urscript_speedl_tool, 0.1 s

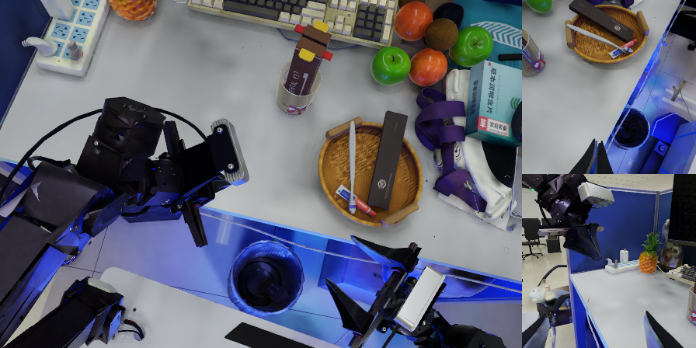R 161 557 60, -79 -18 59, 60 0 80, 65. L -3 555 167, 71 67 21, 30 -1 -96, 0. Camera 755, 8 95 31, 100 -8 0

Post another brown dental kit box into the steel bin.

speedl(in_tool([-0.009, 0.080, 0.086, -0.28, 0.07, 0.65]), a=5) # right
rq_move(63) # right
speedl(in_tool([0.000, 0.000, 0.000, 0.00, 0.00, 0.00]), a=5) # left
rq_move(255) # left
